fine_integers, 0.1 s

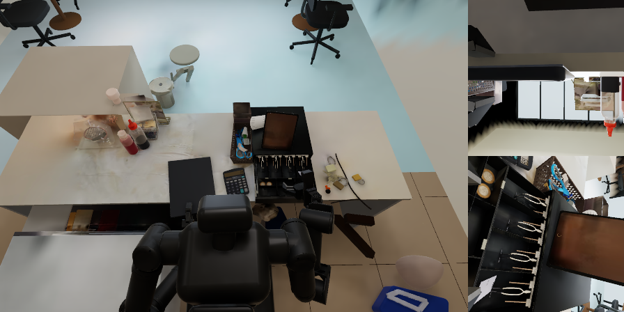R 360 -317 140, 79 24 -57, 28 -96 -1, 107. L 275 200 7, 100 3 0, 0 0 100, 48. Camera -135 -31 1222, 51 0 -86, -1 -100 0
35996,-31705,14042,-26367,-3744,-13832,10660,27481,20048,705,11936,12288,12268,4797

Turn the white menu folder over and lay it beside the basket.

35996,-31705,14042,-26367,-3744,-13832,10660,27489,20065,617,11942,12289,12285,656
